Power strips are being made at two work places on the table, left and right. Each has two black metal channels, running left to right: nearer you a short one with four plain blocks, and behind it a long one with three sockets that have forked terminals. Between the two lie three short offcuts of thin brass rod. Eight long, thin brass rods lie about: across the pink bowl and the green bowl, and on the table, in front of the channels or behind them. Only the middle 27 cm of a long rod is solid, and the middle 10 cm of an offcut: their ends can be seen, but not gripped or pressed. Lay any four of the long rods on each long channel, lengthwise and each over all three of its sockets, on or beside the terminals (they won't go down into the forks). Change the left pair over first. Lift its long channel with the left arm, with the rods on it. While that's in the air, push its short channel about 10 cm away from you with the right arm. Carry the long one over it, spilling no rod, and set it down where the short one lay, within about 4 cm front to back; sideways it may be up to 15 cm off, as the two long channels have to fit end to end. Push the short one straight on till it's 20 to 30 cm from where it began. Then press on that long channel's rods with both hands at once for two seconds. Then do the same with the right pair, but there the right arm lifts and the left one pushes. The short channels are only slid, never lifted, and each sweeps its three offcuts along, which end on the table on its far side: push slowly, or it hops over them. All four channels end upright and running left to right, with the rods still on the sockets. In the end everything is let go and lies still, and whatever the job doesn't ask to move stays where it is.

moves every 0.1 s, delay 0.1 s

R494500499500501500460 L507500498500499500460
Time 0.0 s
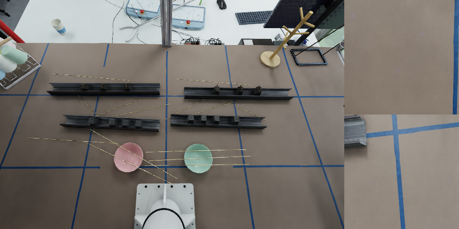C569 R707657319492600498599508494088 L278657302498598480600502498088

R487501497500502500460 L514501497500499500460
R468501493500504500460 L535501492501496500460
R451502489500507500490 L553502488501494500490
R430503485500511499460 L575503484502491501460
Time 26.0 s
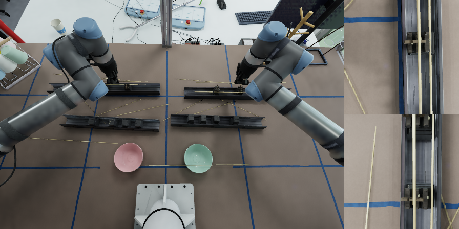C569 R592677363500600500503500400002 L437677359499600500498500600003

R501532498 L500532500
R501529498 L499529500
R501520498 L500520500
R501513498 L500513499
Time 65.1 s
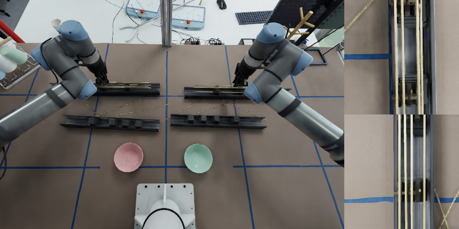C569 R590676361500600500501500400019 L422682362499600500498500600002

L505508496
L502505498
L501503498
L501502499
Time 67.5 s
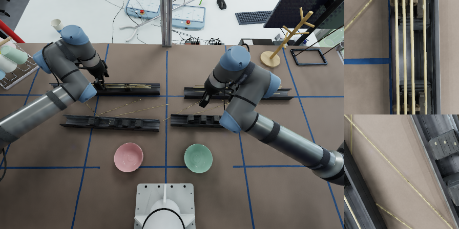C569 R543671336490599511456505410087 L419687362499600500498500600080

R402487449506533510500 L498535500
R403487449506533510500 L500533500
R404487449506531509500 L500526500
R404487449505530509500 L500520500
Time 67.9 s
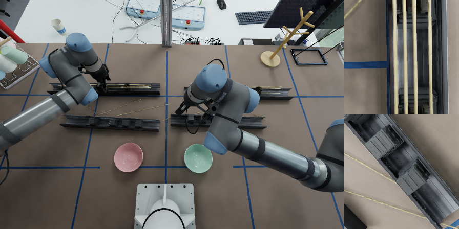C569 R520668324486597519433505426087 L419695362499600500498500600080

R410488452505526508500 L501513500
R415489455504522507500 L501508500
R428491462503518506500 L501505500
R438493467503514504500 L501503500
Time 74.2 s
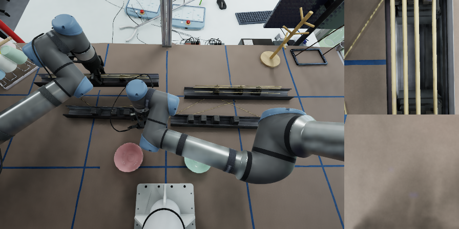C569 R474702319500600500404500474088 L419676362499600500498500600058

R500496526
R501496526500498500500
R501495525
R501495525
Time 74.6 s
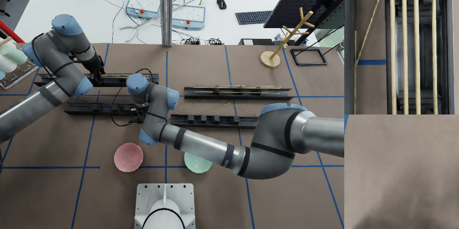C569 R474701325500600500404500473088 L419676362499600500498500600058

R500496522
R500497519
R500498513
R500498509
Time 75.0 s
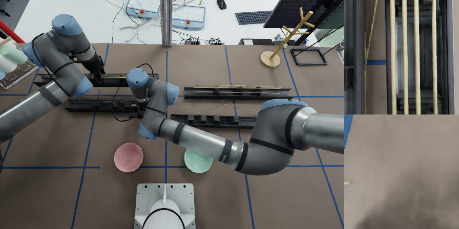C569 R474700329500600500404500472088 L419676362499600500498500600058

R500498506
R501499504
R501499503
R501499502
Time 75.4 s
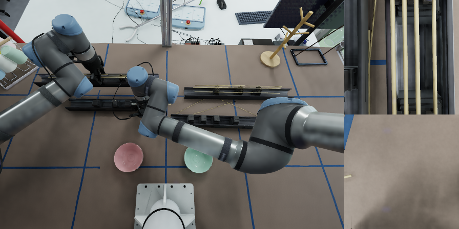C569 R474700331500600500404500472088 L419676362499600500498500600058

hold
hold
hold
hold
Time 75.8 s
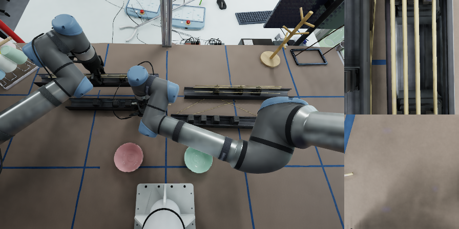C569 R474700331500600500404500472088 L419676362499600500498500600058

hold
R500498499500496500500
R500497499500493500500
R500484499500489500500
R501473499500486500500
R507451500505486502500
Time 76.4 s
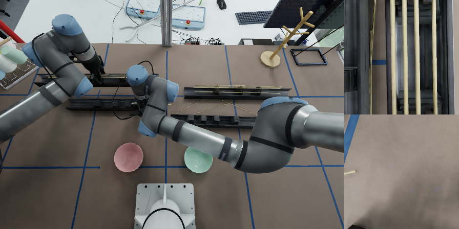C569 R474698331500600500406500467088 L419676362499600500498500600058

R514433501510488504500
R520424502518489508500 L500500495
R524421503524489511500 L500500491
R524429502524491512500 L500500477
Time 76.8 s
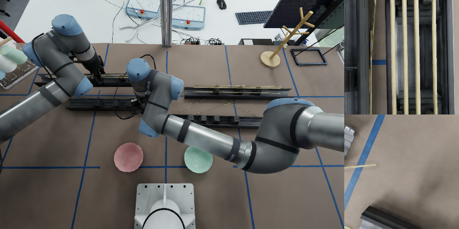C569 R476683332496600508410499457088 L419676362499600500498500600058

R522438501523492511500 L500500466
R517453499517494508500 L499500449500501500490
R513465499512496506500 L499500436
R509479499507497503500 L498500426
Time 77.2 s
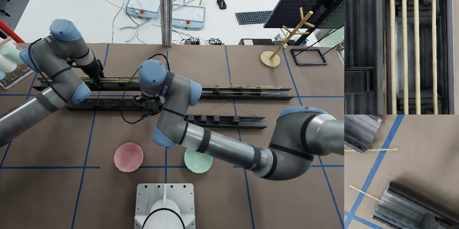C569 R481668333485596525413500451088 L419676355499600500498500600058

R506488499504498502500 L498499420
R503495498 L498499416
R502499498 L498499415
R501501498 L498499418
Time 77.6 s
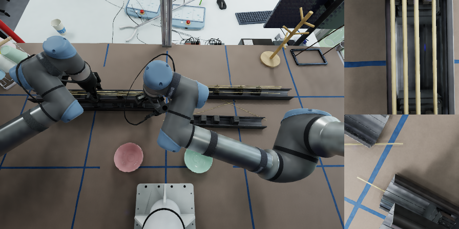C569 R483663333483594529414500449088 L419677336499600500499500600058

R501502498 L498499421
R500502499 L498507432
L498514443
L499530460
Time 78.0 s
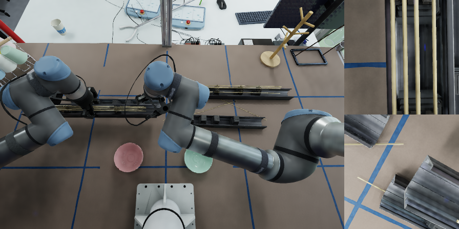C569 R483663333482594530414500449088 L418677317499600500499500600058

L500543473
L500550484
L500554492
L500548496
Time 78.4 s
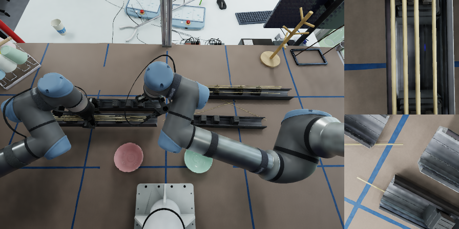C569 R483664333482594530414500449088 L418686309499600500499500600058

L500541498
L500530499
L500522500
L500513500
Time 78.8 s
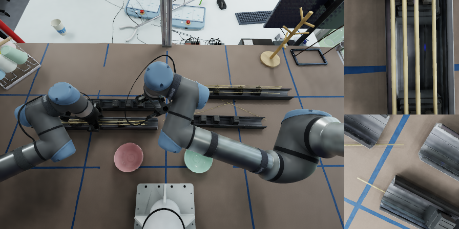C569 R483664333483594530414500449088 L418696309499600500499500600058

L500508500
L501504500
hold
hold
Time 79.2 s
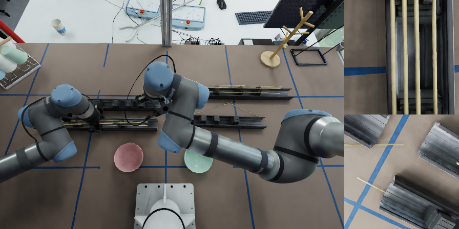C569 R483664333482594530414500449088 L418699308499600500499500600058

hold
hold
R499506500499501499500 L501500500500500499522
R497511499497501499500 L501500500500500499522
R491529498491503495500 L501500500500500499522
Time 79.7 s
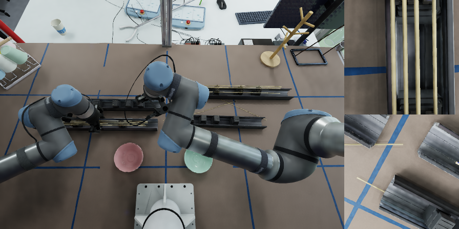C569 R483664333483594529414500449088 L418699308499600500499500600058

R486544496485505492500 L500500500500500500522
R481563495477507488500 L500493500500500500517
R477576494472509485500 L499487500
R480579495475508487500 L499469500
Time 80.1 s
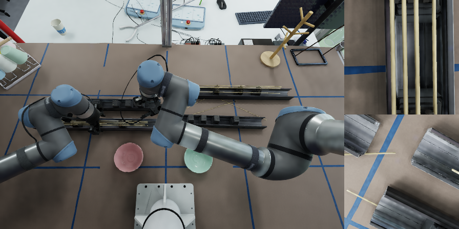C569 R479673332489598519412500452088 L418699308500600500499500600080

R483577495481506490500 L499454501
R489565497488504494500 L496443500
R494555498493502497500 L493437500
R496545497496501499500 L477447497
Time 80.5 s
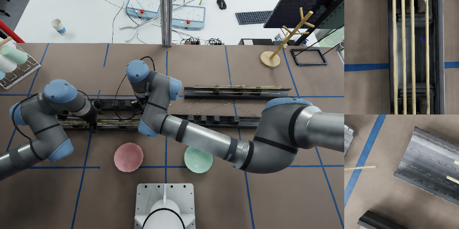C569 R475691331499600502410500457088 L418689309500600500499500600080

R498537497 L463458496
R499529497 L447472494
R499523498 L436482492
R499516498500501500500 L435489492
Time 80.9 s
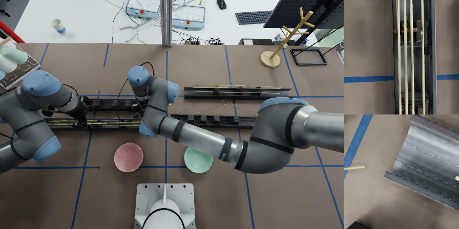C569 R475701331500600500409500458088 L411679308500600500499500600080

R499510499500502500500 L438492492
R499506501500505500500 L450495494
R499503503501507500500 L462496495
R499502505501510500500 L475497497
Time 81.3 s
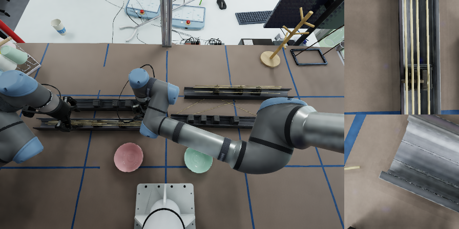C569 R475703331500600500409500459088 L396677306500600500499500600080

R499501507501512500500 L485498498
R499500512501511500500 L492498499
R500498516501509500500 L496499500
R500498521502505501500 L498499500
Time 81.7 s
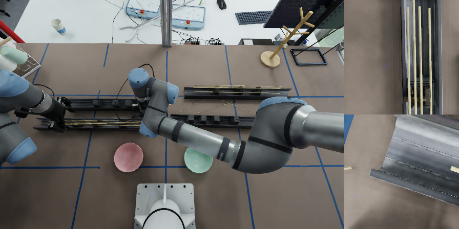C569 R474704333500600500405500467088 L392676305500600500499500600080

R501497523502503501500
R501497524503501501500
R501497525503501501500
R501497525
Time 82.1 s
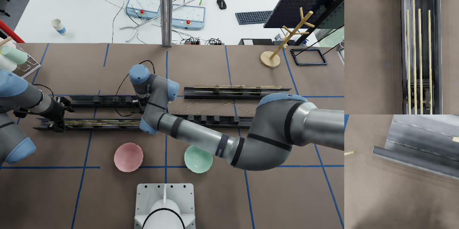C569 R474703337499600502404500471088 L391676305500600500499500600080

R501497526
R500496526503500500500
R500496526
R500497525503499501500
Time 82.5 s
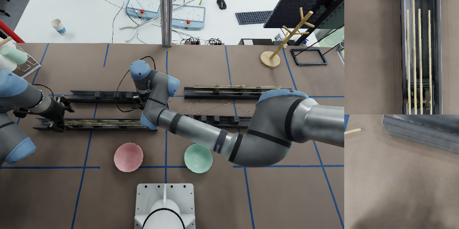C569 R474702343499600504404500471088 L391676305500600500499500600080

R500497525503499501500
R501497525503500501500
R501497526
R501496526503500501500
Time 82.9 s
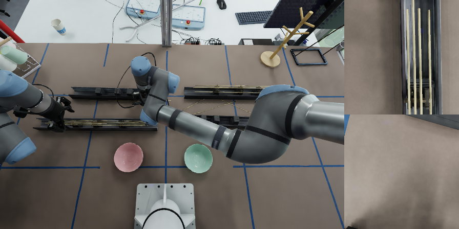C569 R474702349498600506404500471088 L391676305500600500499500600080

R501496526
R501496526
R501497526503500501500
R501497522
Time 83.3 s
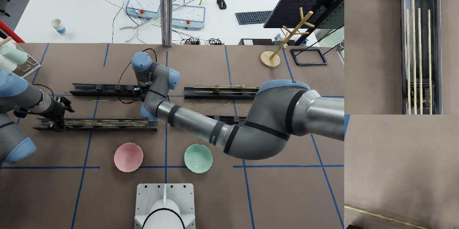C569 R474701355497600508404500471088 L391676305500600500499500600080

R501498519
R501498513
R501499509
R501499505
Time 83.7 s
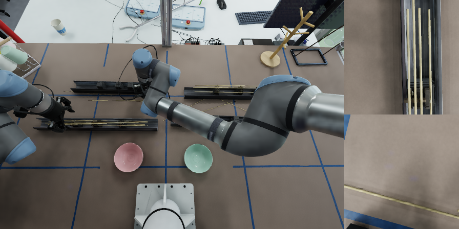C569 R474700359497600509404500471088 L391676305500600500499500600080

R501500503
R501500502
hold
hold
